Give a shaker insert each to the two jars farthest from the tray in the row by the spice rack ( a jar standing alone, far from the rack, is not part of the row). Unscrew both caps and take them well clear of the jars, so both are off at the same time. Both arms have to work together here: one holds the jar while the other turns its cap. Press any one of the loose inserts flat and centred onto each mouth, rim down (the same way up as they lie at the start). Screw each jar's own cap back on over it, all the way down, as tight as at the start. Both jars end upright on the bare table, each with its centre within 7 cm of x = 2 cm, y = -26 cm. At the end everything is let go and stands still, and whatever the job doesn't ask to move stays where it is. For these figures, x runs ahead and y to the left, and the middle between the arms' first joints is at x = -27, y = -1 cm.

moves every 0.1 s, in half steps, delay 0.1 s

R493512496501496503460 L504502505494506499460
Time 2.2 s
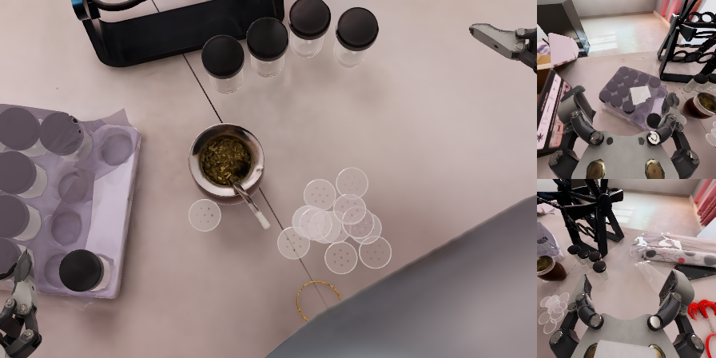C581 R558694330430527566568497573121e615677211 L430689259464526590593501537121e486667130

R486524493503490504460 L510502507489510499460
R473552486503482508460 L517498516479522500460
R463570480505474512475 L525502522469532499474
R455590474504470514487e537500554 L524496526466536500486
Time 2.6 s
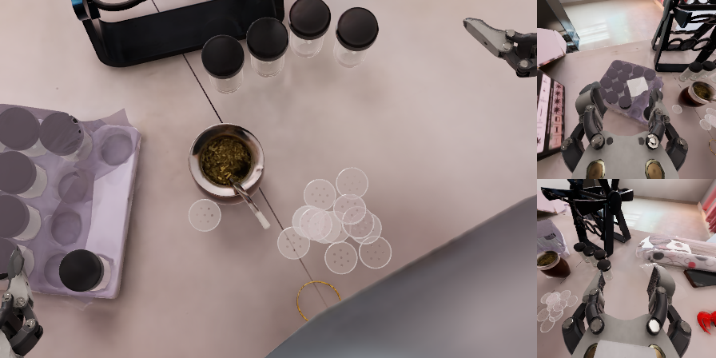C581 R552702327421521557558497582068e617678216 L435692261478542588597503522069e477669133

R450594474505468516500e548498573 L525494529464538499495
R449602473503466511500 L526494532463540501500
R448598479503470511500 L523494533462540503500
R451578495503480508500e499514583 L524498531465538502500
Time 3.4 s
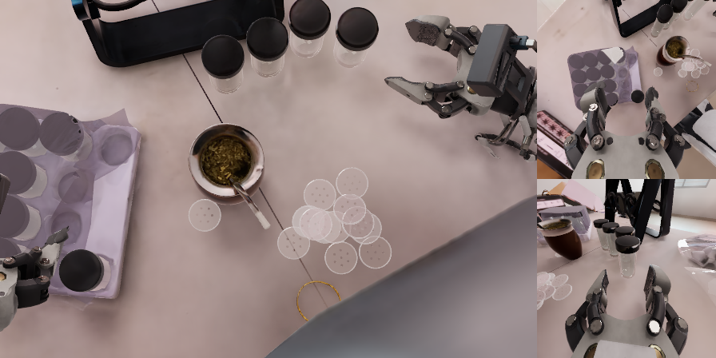C581 R536730322406508534534499594065e619682239 L446693270518578560597498474065e441672158

R495504502 L495502502
Re506496505
hold
hold
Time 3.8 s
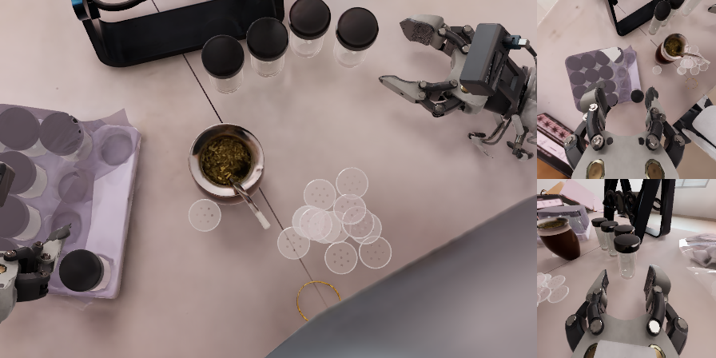C581 R535731322406507534534499594065e618682240 L446693270517579559596499473065e436669159

hold
hold
R491502504
R483506507
R467510512 Le472474492
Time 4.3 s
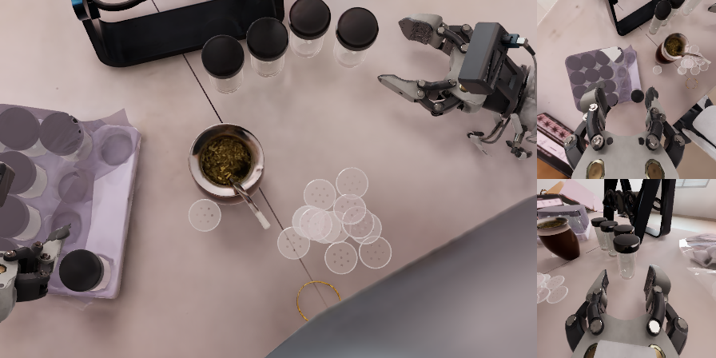C581 R534731323406507534534499594065e618682241 L446693270517579559596499473065e435669159

R456514515 Le466468491
R453510516e479510527
R457508513e482506526
R471506507 L517498507496508503500e468476513
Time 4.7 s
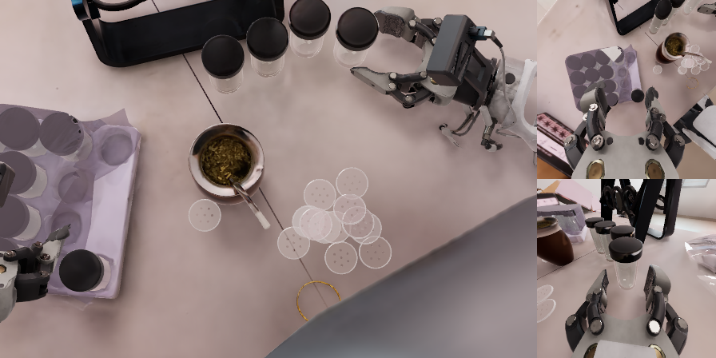C581 R525734326406507534534499594065e613685245 L446693270517579559596499473065e431665159

R483502507 L531498510494514508500e457470530
R492502503501500498461 L560498520487528516500
R497500501501500498461 L585498527483540520500
R499500497500500500474 L604492539482550522500e476488641
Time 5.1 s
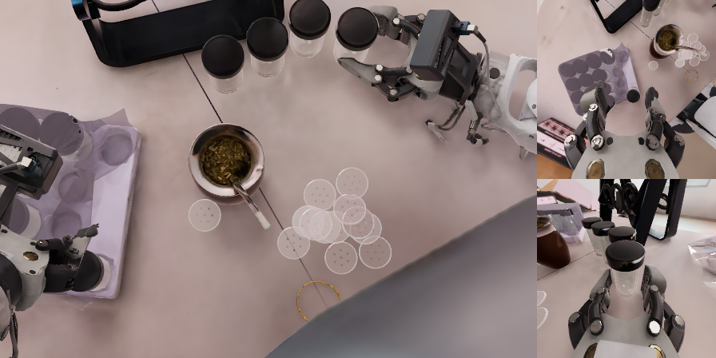C581 R523734327406508534534499594041e612685247 L457693273519586547589505455065e426662173

R499500497500500500486 L606494540479552523500e454440656
R499494497500500500486 L604494539478552525500
R498488495500500500486 L596498537478550529500
R496482478502506501490 L596498537478550529500e509372672
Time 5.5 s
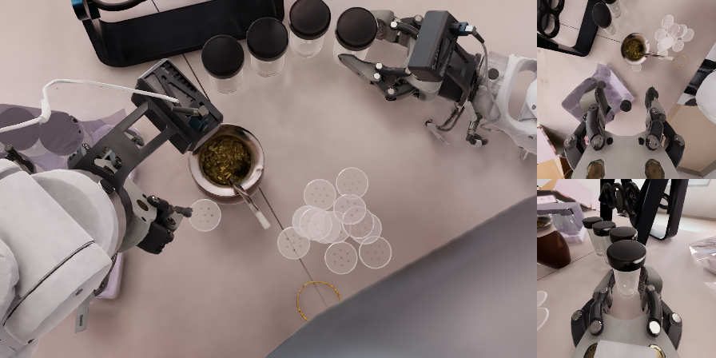C581 R523733326406508534534499594041e612685243 L481692280519595525564507424065e424651204

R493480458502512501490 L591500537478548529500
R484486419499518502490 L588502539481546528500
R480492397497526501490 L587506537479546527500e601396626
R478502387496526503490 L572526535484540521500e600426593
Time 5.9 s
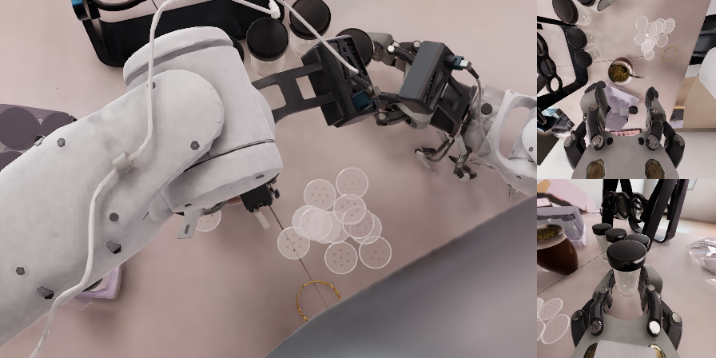C581 R520730314412508547547497588041e613684230 L503692286507600504530502405065e436633233

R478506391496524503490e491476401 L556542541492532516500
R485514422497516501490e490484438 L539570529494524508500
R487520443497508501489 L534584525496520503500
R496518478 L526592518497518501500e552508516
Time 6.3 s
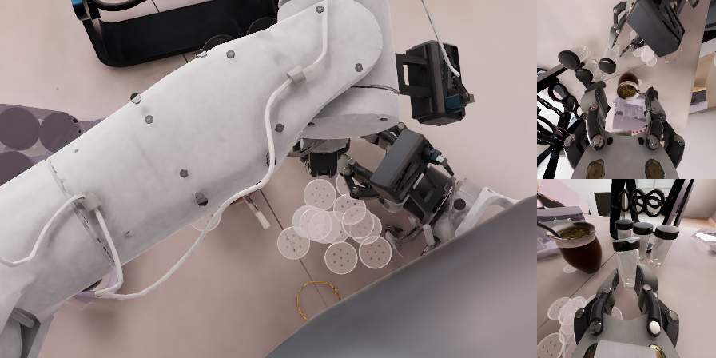C581 R517732299419507558558498582027e611681215 L515703294500600501506501400065e453628245

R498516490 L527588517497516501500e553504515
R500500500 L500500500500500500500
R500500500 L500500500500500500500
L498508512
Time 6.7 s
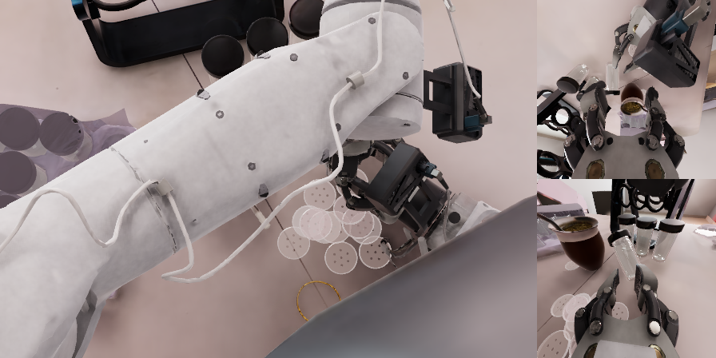C581 R516733298419507558558499581026e610681214 L520709296500600501497501400065e460629247

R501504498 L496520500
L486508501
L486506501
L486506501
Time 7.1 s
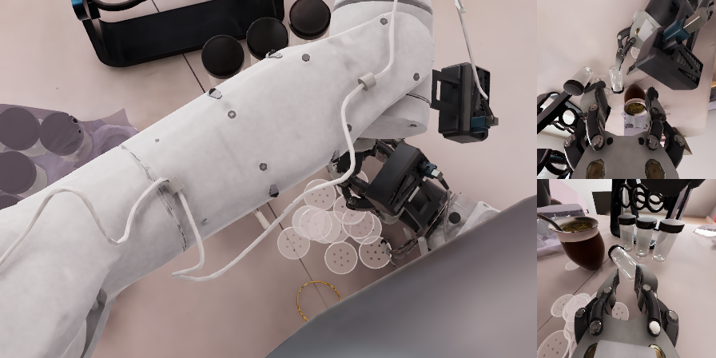C581 R516734298419508558558499581026e610681214 L521711295500600501495501400065e461628247

L479496498
L478482495
R503494499499498497500 L467460485
R505486498496496495500 L459444474e447432493
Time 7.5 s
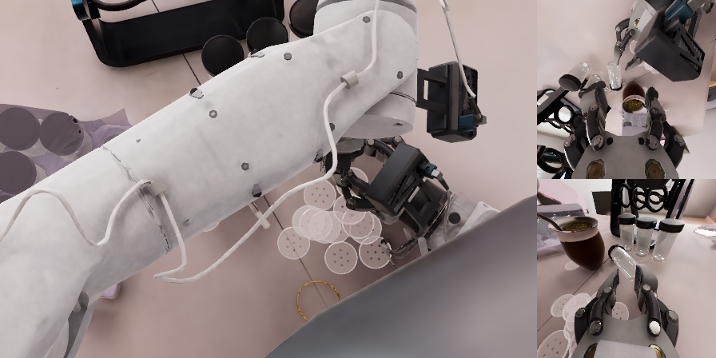C581 R516734297419508558558499582026e611680214 L517708293500600500497500400065e456625246

R507478499492488485500 L448438457e434416483
R508476502491482475500 L440440446
R502480510489478465500 L442448429
R493492512488472455500 L448452418
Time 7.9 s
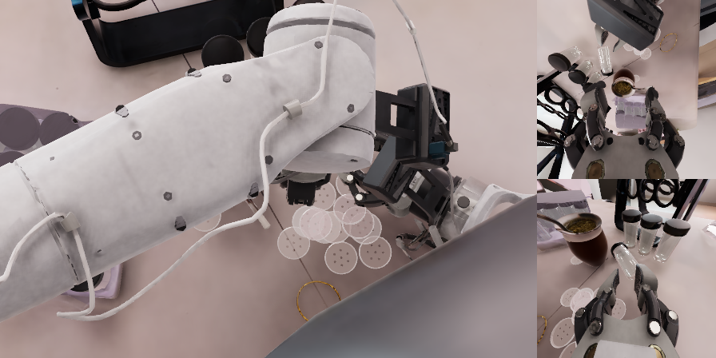C581 R517732297416528546547497588026e616679216 L507697282500600500497500400065e444612242

R489494517488470451532 L453458421498498499500e442430456
R485492524489470449532 L459462428e454426458
R482494525488468451521 L463472454
R480492526488468451500 L477482467
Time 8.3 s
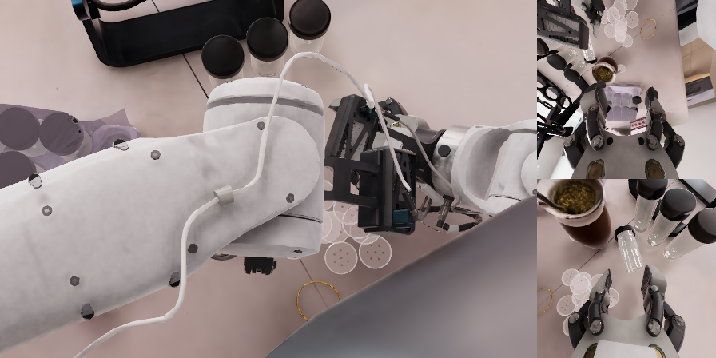C581 R516734298426564521524495597057e615682229 L499689269500600500498500400065e434603234

R482494526489470451500 L489492483
R480492526491470457500 L495496493e505468496
R484494521493478469500 Le510464498
R488494519497486480500 L493498501
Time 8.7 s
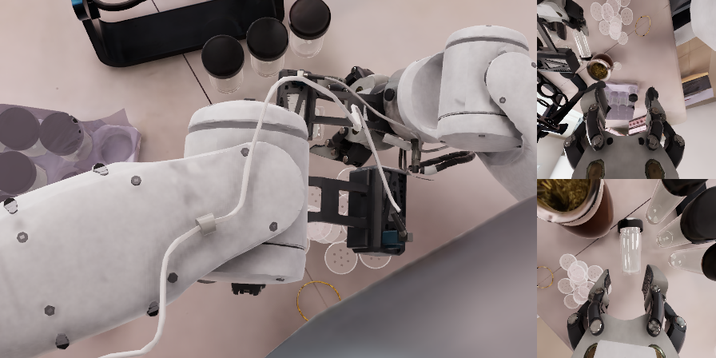C581 R514734302448585503503499600057e606687247 L498688267500600500498500400065e432599232

R494498508498494490500e495494545
R495498504e507492526
hold
hold
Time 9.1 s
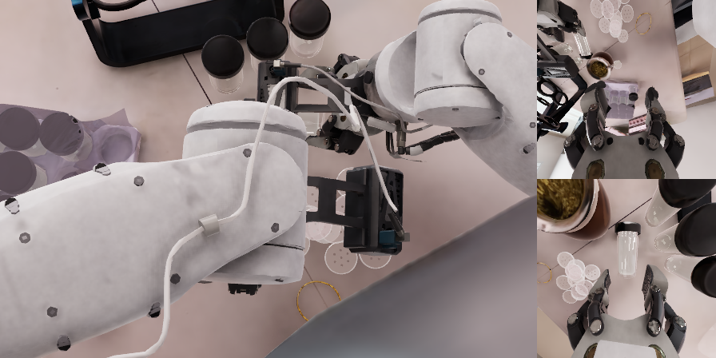C581 R513734303452588501501500600057e604687254 L498688267500600499498499400065e433597232

hold
hold
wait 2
R496506500499500497500
R492512498500500496500
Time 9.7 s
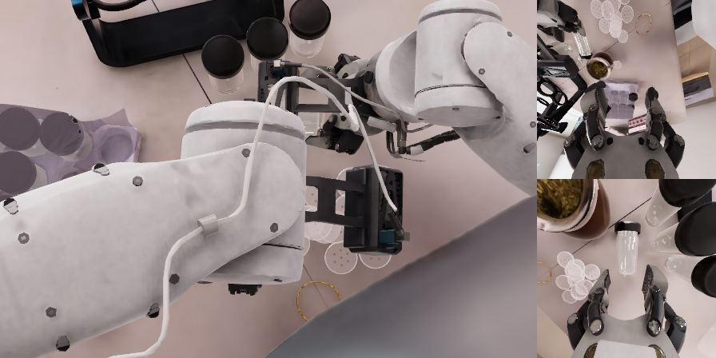C581 R513735303452588501501500600057e603687254 L498688267500600499498499400065e433597232

R485520499501502494500
R480528499499504493500e487498520
R479528498e491496525 Le508484502
R486528501 Le509482500
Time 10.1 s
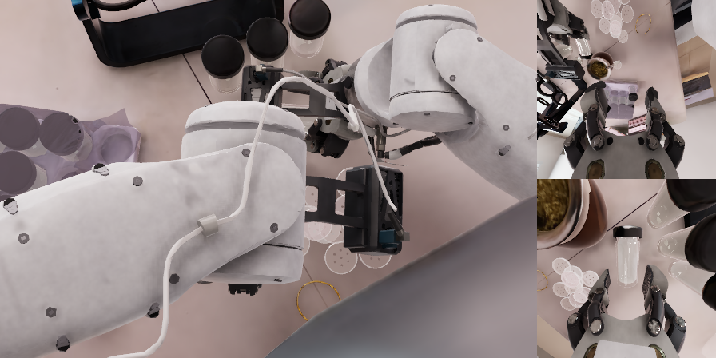C581 R510740303456590501503500600057e601687256 L498688266501600499499499400065e433596232

R491520500
R494514499
R496504500501500498468
R498500499501500498468
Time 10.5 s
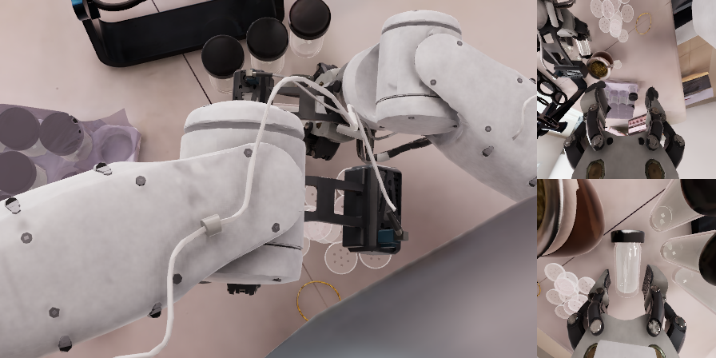C581 R509743303456590501503500600047e600687258 L497688267500600500498500400065e434595232

R498498499500500500479e506494514
R498500499500500500485e510492516
R505496503500500500485
R512494502500500500485
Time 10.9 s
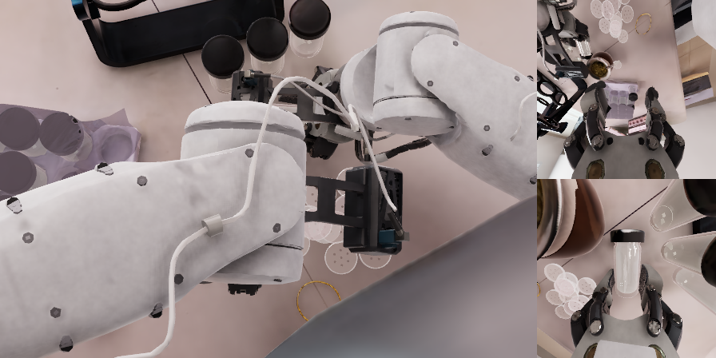C581 R509743303457590501503500600042e602686259 L498688267500600499498500400065e434595232

R528480499503504511490
R542470497507506522490
R549458492513512536490
R549448488517518550490
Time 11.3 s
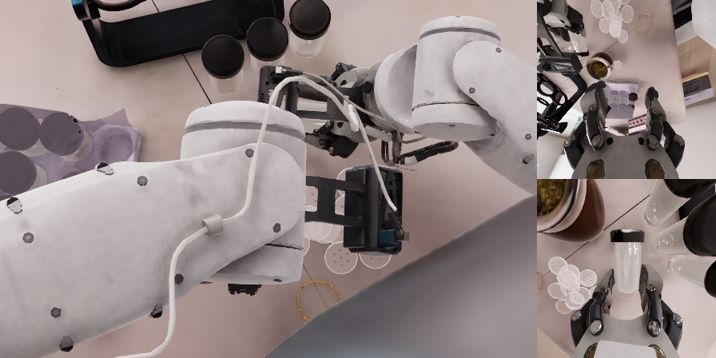C581 R514736304442581509508495600042e613682252 L498688267500600499498499400065e434594232

R540448480519518555490
R526452480519518555490 Le506492501
R511450479518520557490 L511496513e516490508
R503450481518520557490 L519490528
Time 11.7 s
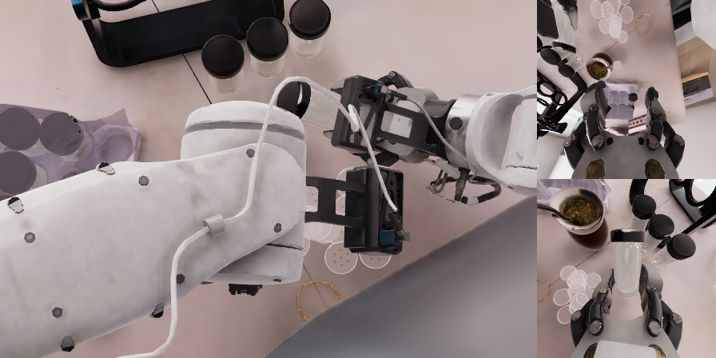C581 R518723302417547529526486596042e627675235 L498688267500600499498499400065e436594233

R500452482517520558490 L539478559500502500500
R501454485517520558490 L555468581
R499454484518518557490 L565464595503502499500
R497452485518518557490 L568466599
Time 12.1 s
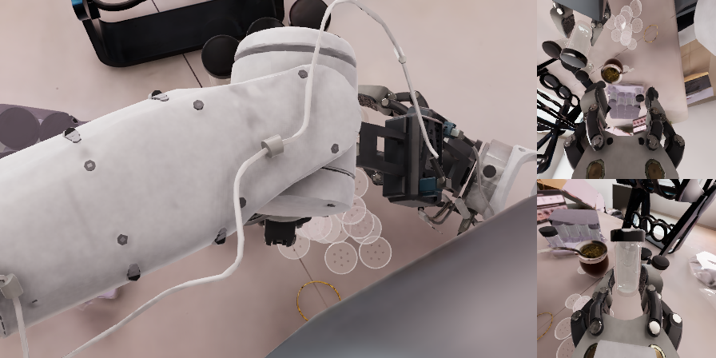C581 R518711299411503545544488589042e625675222 L508683281500600498497498400065e447594240

R495454488516518556490 L562480589502502501500
R494454490517518554490 L555492576
R494466495513512541490 L535504550
R493478496507508526490 L522508532
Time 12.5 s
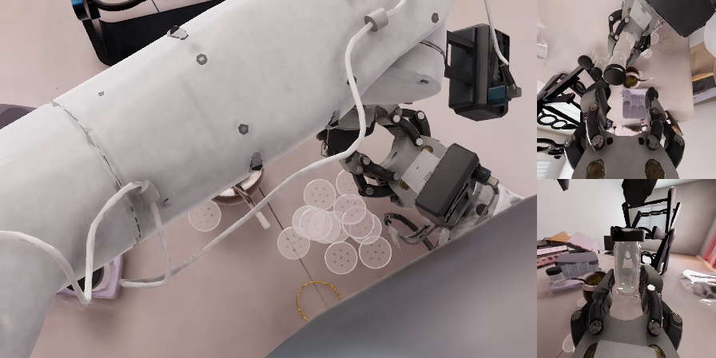C581 R517702297422466553557497582042e617679218 L519681295499600499495499400065e460596246

R497488501505504512490 L509506514
R498494499 L502504505
hold
hold
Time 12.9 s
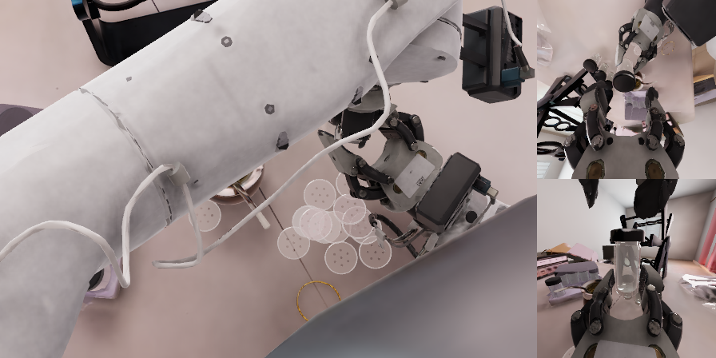C581 R517701297425462554558499581042e613681218 L520681297500600499496499400065e463597247

hold
hold
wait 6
L500508500
L499516502
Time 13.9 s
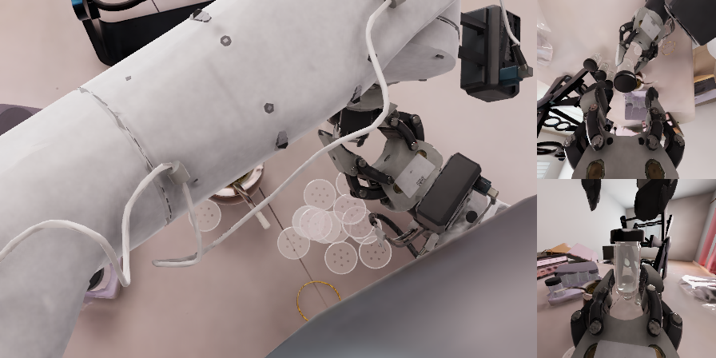C581 R517700297425461553558499581042e613681219 L520682297499600499495499400065e463598247

L497528501
L497536501
L498530499
L500520500
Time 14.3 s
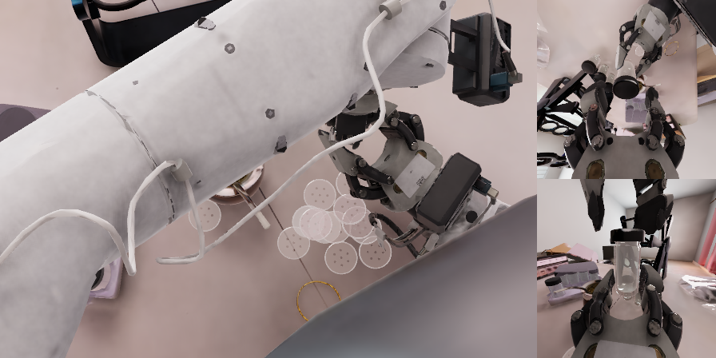C581 R517700297425461553558499581042e613681219 L519688297499600499495499400065e463601248

L500508500501500498465
L500502500501500498465
L500500500500500500477
L501500498500500500485
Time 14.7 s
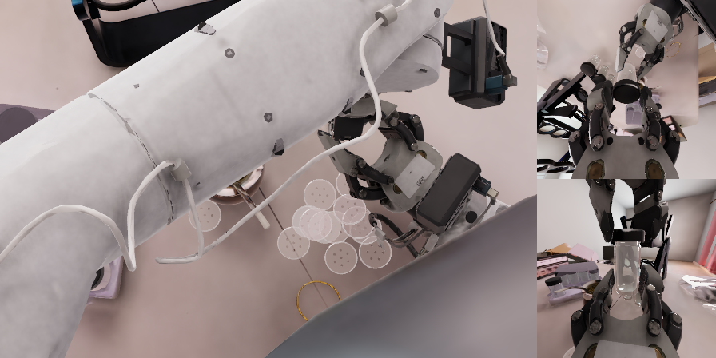C581 R517700297425461553558499581042e613681219 L519689298500600500495500400046e463602248

L501500498500500500485
L501500498500500500485
R500500500500500500523
R500500500500500500523
R499514502496500495517 L500512500
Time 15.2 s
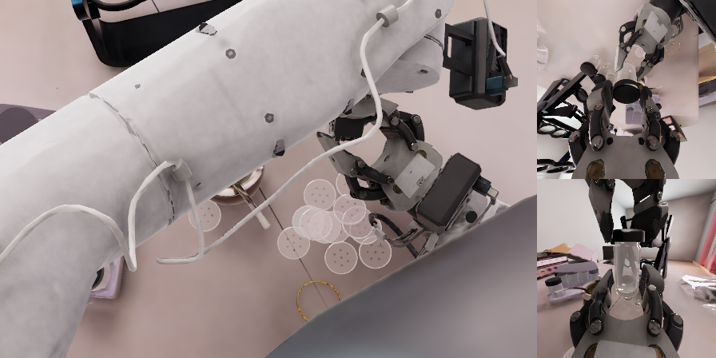C581 R517700297425461553558499581053e613681219 L519689297500600500495500400046e463602248

R499526502493500492500 L500526500
R500552500487500482500 L500556500
R501576498482500475500 L500578500
R501588498477500470500 L499596497
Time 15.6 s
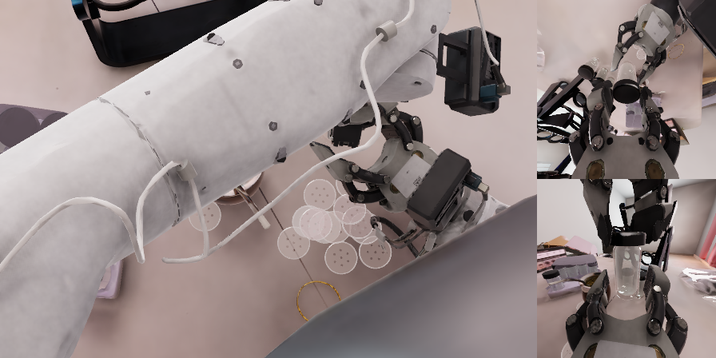C581 R516709298421474556558499581063e614681218 L519699298500600500495500400046e464608249

R501594498477500467500 L499600497e505586503
R502590496479500471500 L499598497e504590500
R501584498480500474500 L505592494
R501566498486500479500 L505570496
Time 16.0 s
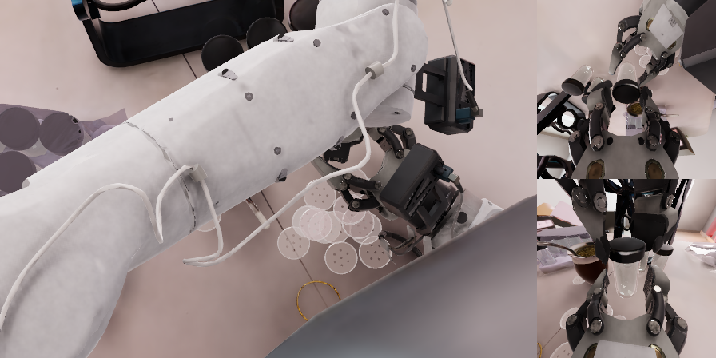C581 R516728298419501558558499581063e615680218 L519718298500600500495500400046e465622249

R499546497490500488500 L499554497
R499528497494500495500 L500530500e503536495
R499516497 L498514499e498528495
R499508497500500500463 L504504500
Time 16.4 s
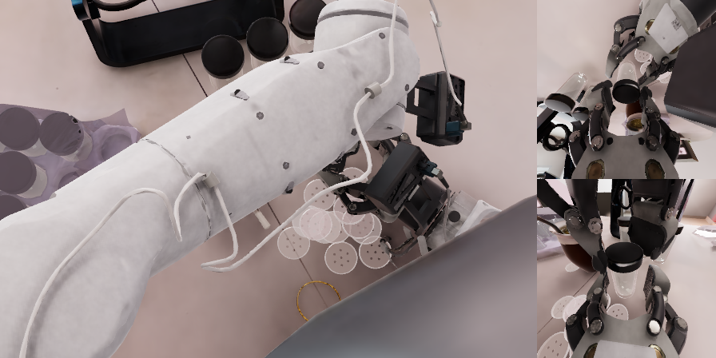C581 R516733298419507558558499581063e614681218 L519725297500600500495500400046e467628249

R499506497500500500463
R499504497498500499475
R500504500499500497485
R501504498501500498485
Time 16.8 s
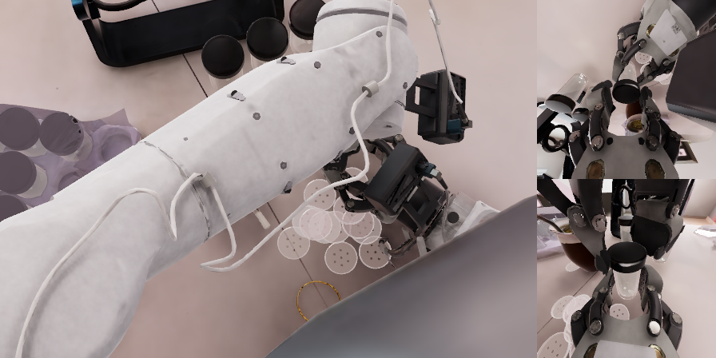C581 R516733298419507558558499581042e614681218 L519725298500600500495500400046e467629248

R501504498500500500485
R501504498
hold
hold
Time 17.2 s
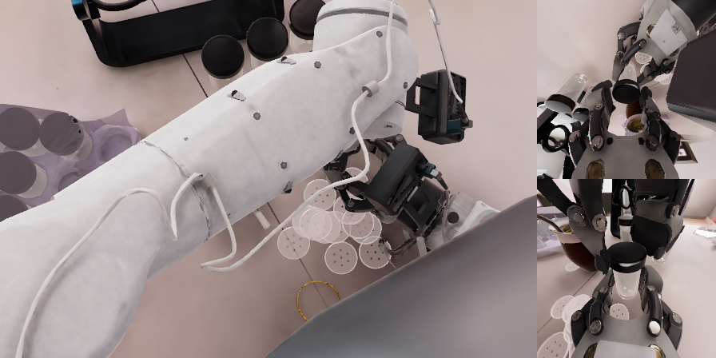C581 R516734298419507558558499581042e614681218 L519725298500600500495500400046e467630248

hold
L498500499500484500490
L498500499500468500490
L498500499500450500490
L498500499500440500490
L498500499498438499490e493528492
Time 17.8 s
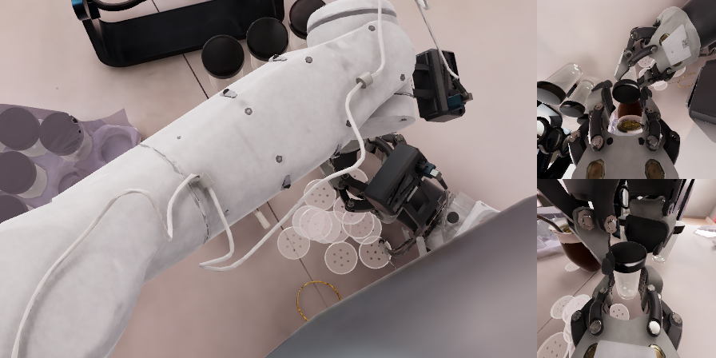C581 R516734298419507558558499581042e614681218 L519725297500600500529500404046e466632248

L498500499498438499490e496530491
L500500500498436499490
L500500500500436500490
L500500500500436500490
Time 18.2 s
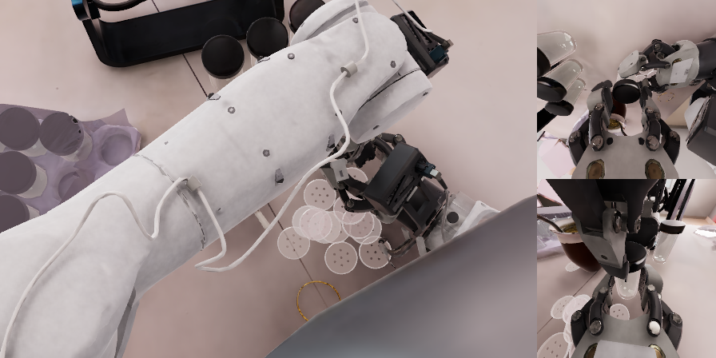C581 R516734298419507558558499581042e614681218 L519725297500600500564500423046e466636246

L500500500500438500490
L500500500500438500490
L500500500499438497490
L500500500499448497490
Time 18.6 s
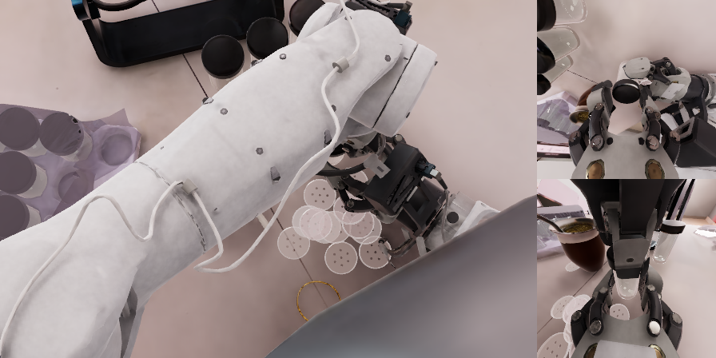C581 R516734298419507558558499581042e614681218 L519725297499600500592500460045e465638245

L499500502500458500490
L499496502500478500490
L499490502500494500490
L499490502e495484504
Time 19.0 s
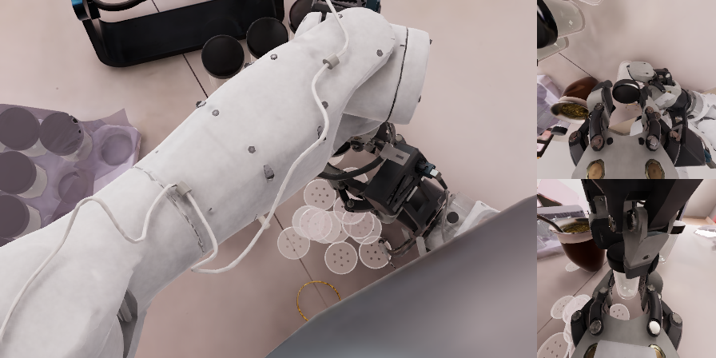C581 R516734298419507558558499581042e614681218 L519725296500600500599500483045e465640245

L499494502e497484505
L497496501
hold
hold
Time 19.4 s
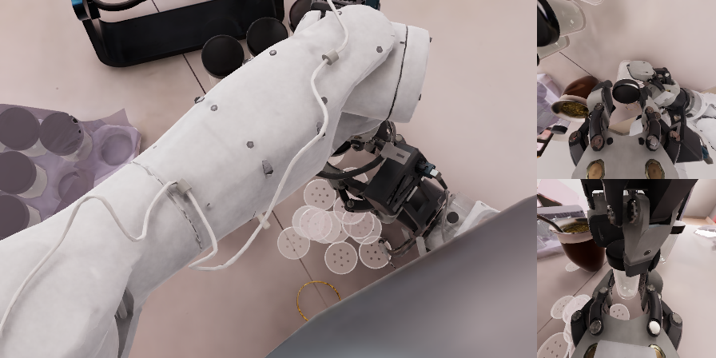C581 R516734298419507558558499581042e614681218 L519724296500600500599500483045e465638245

hold
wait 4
L499494502
L499486502
L491466491500506500490
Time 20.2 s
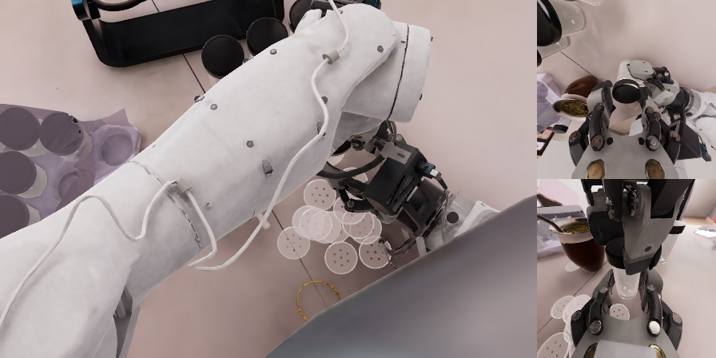C581 R516734298419507558558499581042e614681218 L519723296500600499599500483045e463637245

L484448483501514498490
L471434465501526498490
L462428448501536498490e423430491
L458430433503536499490e421424483
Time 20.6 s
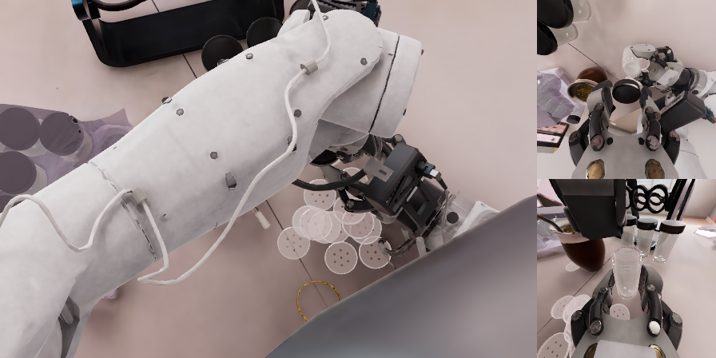C581 R516734298419507558558499581042e614681218 L514711289501600498595498467045e453630244

L455434427504534502490
R502496501 L464454409500524500490
R501492503 L471472401500514500490
R488484519 L474498398500510500490e448472466
